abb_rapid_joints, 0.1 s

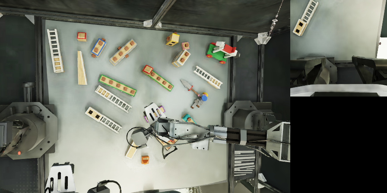R joints -4 29 -4 -1 64 -33, 32 2 43, 1 4 -100, -86 -52 -3, 54. L joints -33 -30 35 0 85 -29, -107 304 198, -5 -1 -100, -100 1 5, 54. Camera 144 198 711, -3 -24 -97, 1 -97 24
T_ROB_R: MoveAbsJ [-3.9,29.3,-4.4,-1.3,63.6,-33.1], vmax, fine, tool0;
T_ROB_R: g_MoveTo 54.4;
T_ROB_L: MoveAbsJ [-32.6,-30.0,34.8,-0.3,85.0,-29.0], vmax, fine, tool0;
T_ROB_L: g_MoveTo 54.4;

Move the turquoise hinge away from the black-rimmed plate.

T_ROB_R: MoveAbsJ [-4.1,30.2,-3.7,-1.4,63.5,-33.2], vmax, fine, tool0;
